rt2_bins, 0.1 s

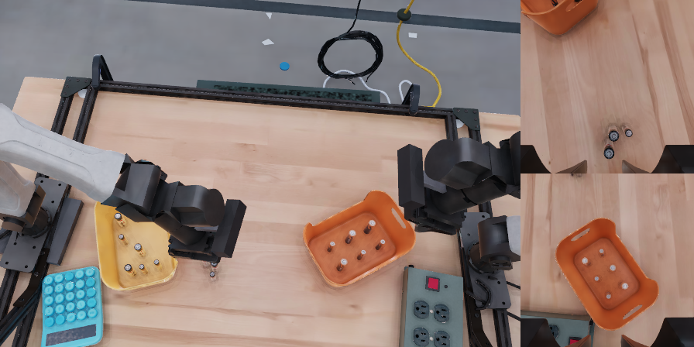R 6 -280 194, 1 46 -89, 100 -3 0, 33. L -41 108 87, -9 -46 -88, -98 18 0, 38. Camera -307 -7 967, 44 1 -90, 7 -100 2

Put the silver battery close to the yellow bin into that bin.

0 128 128 128 128 128 128 144 128 128 128 128 128 128 123
